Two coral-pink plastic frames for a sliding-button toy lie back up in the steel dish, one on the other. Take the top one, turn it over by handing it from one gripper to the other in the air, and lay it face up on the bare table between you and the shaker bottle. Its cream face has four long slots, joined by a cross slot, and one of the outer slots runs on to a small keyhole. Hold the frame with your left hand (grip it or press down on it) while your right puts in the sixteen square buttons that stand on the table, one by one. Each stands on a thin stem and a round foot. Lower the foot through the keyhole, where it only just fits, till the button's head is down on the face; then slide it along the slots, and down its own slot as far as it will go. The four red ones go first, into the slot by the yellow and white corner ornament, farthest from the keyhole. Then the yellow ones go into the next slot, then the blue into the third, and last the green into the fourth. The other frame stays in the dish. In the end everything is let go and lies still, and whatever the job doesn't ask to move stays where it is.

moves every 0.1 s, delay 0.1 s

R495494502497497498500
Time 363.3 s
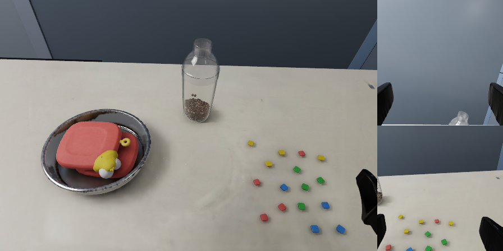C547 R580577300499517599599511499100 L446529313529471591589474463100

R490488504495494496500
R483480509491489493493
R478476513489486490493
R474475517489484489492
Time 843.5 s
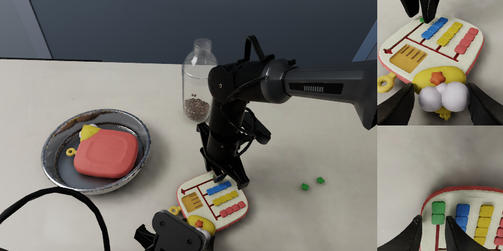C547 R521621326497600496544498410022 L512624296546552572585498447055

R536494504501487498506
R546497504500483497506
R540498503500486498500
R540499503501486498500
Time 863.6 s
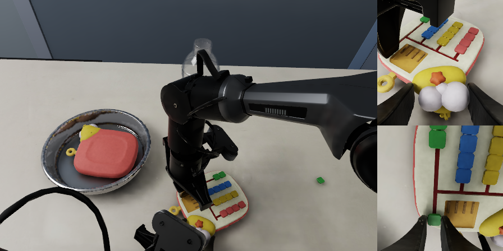C547 R504622316497600497544499410013 L512624296546552572585498447055

R507503502
R506503500
R505503500
R505503500
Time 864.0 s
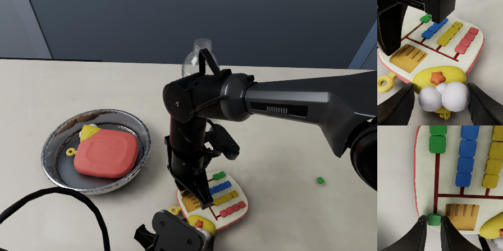C547 R505622316497600497543498410013 L512624296546552572585498447055

R503502500
R502501500
hold
hold
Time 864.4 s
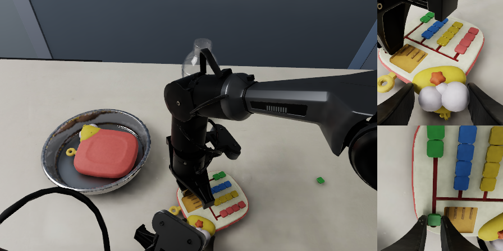C547 R505622316498600496543497410013 L512624296546552572585498447055

hold
R502500502
R503498505
R507498508
R509499510
R507499508
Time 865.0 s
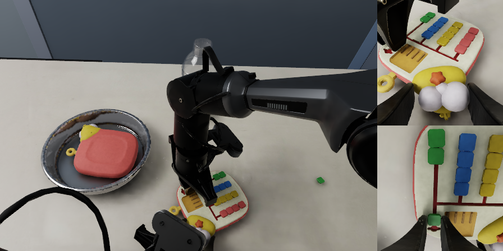C547 R507622318499600494543496410013 L512624296546552572585498447055

R507499508
R506498508
R507499508
R505499507
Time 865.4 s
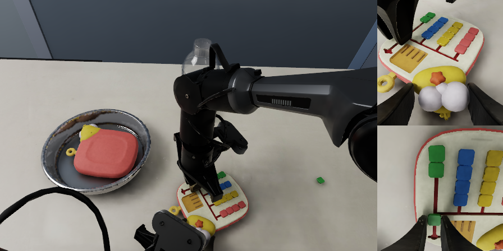C547 R510622319499600493543494410013 L512624296546552572585498447055

R506499507
R508499507
R510499507
R507499506503500501490
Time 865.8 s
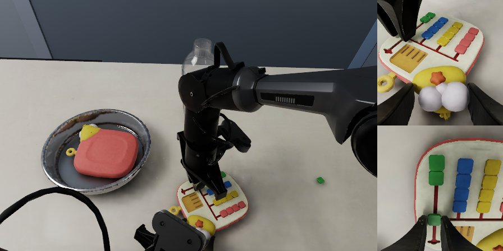C547 R511622320499600493543494410013 L512624296546552572585498447055

R504499504
R501498503
R501498503
R501499503
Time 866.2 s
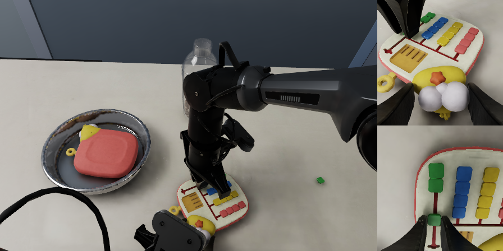C547 R513622321499600494543495410013 L512624296546552572585498447055

R501498503
R500498502
R499499502
R499498501
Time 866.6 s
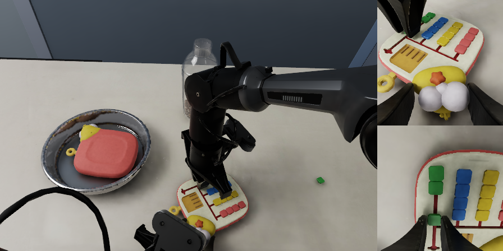C547 R513622321499600495543496410013 L512624296546552572585498447055

R498498501
R499498501
R498499501
R499499501
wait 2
R506500502
R512500504
R514501505
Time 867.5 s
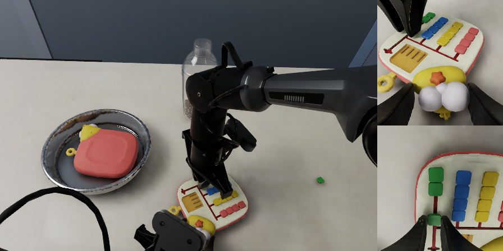C547 R514622321499600496543497410013 L512624296546552572585498447055

R513501505
R510501504
R510500503
R508500502
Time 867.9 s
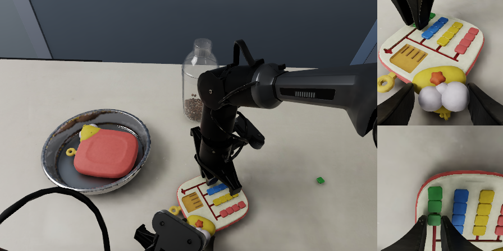C547 R518622323498600496543497410013 L512624296546552572585498447055

R507500502
R503501500
R501501499
R500500499499501499514
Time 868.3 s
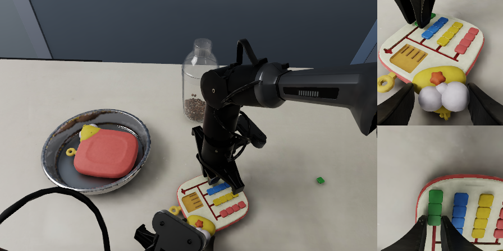C547 R519622323498600496544498410013 L512624296546552572585498447055

R500500499499500499510
R500495499499500499507
R500490499
R509491503
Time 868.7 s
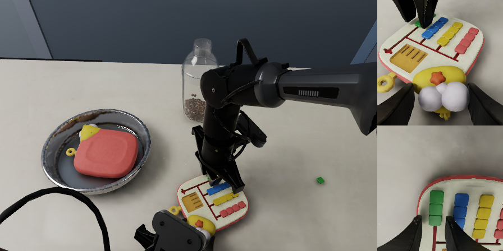C547 R519621324498600497544498410022 L512624296546552572585498447055

R519493507500501499500
R531495510500501499505
R540497510500501499505
R537499508
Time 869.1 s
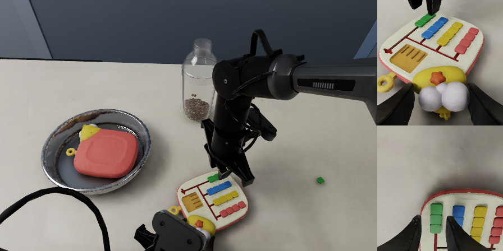C547 R527619327499600497542498409026 L512624296546552572585498447055

R537500508
R538501508
R539501507500499500500
R542501505501500499500
